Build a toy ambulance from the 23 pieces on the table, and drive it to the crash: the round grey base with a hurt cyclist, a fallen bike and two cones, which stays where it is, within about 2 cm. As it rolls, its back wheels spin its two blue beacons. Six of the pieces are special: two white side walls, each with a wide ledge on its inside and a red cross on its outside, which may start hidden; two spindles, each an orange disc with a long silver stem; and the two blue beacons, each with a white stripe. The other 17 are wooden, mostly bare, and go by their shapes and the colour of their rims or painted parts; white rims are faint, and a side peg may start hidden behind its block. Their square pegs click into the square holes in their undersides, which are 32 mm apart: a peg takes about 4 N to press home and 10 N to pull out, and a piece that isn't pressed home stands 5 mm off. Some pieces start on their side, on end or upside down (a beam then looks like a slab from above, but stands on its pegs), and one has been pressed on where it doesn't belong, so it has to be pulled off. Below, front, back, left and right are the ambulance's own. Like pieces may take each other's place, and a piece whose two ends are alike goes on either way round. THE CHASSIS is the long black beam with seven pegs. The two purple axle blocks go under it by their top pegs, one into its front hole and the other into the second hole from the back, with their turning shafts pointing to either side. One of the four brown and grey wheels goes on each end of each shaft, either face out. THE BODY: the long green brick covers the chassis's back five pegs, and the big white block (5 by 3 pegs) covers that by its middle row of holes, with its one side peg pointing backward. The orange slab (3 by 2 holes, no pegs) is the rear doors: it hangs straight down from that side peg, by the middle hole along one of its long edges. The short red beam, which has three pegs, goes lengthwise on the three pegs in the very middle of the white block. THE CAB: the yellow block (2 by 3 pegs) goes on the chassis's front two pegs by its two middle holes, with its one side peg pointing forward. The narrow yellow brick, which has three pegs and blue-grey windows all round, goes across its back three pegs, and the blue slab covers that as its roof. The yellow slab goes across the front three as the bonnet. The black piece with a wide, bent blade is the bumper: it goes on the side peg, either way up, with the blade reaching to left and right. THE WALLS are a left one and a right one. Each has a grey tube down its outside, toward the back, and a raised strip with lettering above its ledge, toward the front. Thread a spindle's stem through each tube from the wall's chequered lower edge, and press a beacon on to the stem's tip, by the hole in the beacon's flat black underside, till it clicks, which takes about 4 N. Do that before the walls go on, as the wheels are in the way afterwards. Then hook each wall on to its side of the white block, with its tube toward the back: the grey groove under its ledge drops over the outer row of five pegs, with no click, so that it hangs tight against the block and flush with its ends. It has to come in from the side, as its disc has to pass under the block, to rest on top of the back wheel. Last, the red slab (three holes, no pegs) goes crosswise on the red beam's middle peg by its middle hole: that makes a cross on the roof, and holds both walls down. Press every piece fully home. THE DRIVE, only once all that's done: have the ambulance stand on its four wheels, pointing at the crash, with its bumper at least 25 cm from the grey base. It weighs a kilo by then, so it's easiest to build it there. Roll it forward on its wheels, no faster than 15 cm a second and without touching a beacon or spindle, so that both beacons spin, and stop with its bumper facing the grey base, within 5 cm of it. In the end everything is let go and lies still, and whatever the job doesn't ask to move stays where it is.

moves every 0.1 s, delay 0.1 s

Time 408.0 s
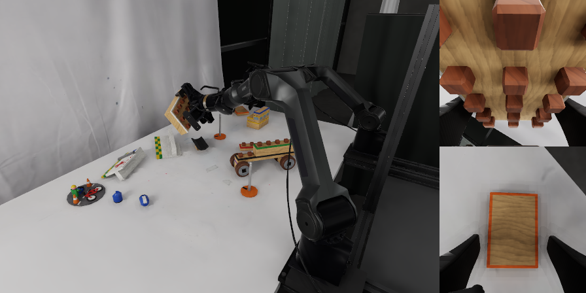C528 R529623576487587547596499528082 L472583482437529572447416487095

R499510503
R499508502
R499505501
R499503501
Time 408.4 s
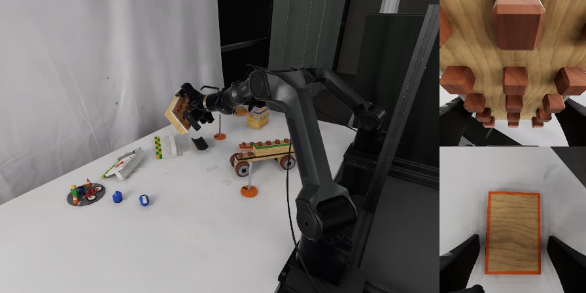C528 R529625577487587547596499528082 L472583482437529572447416487095

hold
hold
R500502500
hold
